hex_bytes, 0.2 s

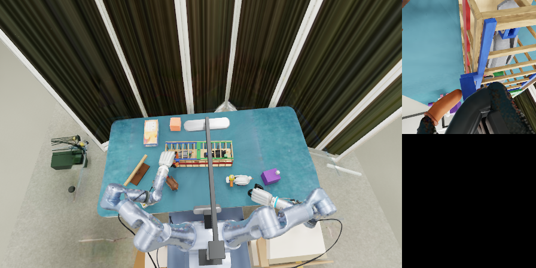R 302 1265 358, 0 95 32, -100 -2 6, 42, tips -39 90 120, -59 124 141, -43 77 79, -57 76 66, -73 78 57. L -167 1222 529, 65 75 16, 0 -21 98, 19, tips 12 96 116, 35 119 140, 30 84 80, 44 81 69, 59 84 56. Camera 1354, -2 86 51, 100 2 0

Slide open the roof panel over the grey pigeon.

70585175182B83891D7D58008008007FF80F8038008008008008008008008008007FB8047FB7F87FA803FFF800800800800800800800800800800800800800800800
